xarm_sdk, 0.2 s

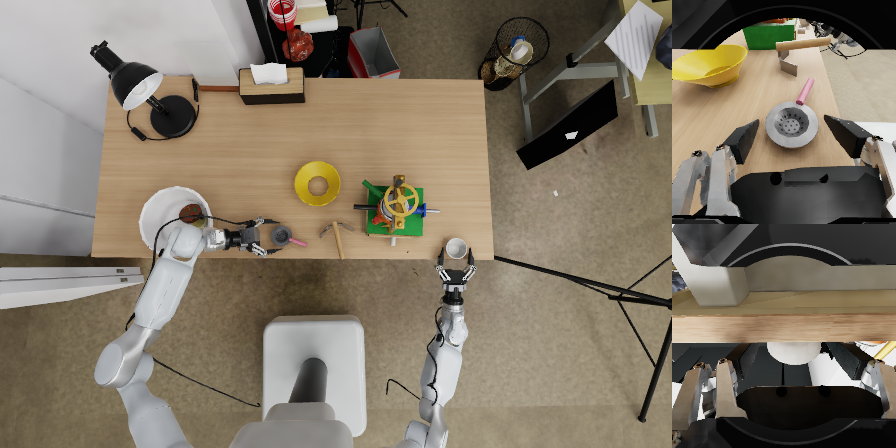R 526 -515 31, 95 -1 31, 1 100 0, 91. L 578 76 21, 10 -85 -52, -99 -11 0, 89. Camera 474 -110 1127, 13 0 -99, -2 -100 0
right.set_servo_cartesian([525.8, -515.2, 31.2, -0.1, 72.0, -0.9])
right.set_gripper_position(764)
left.set_servo_cartesian([578.1, 75.6, 21.4, 179.6, -58.3, -83.1])
left.set_gripper_position(747)

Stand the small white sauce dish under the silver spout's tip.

right.set_servo_cartesian([515.3, -514.7, 33.5, -0.1, 72.1, -0.9])
right.set_gripper_position(772)
left.set_servo_cartesian([575.8, 86.3, 28.1, 179.6, -58.4, -83.2])
left.set_gripper_position(752)
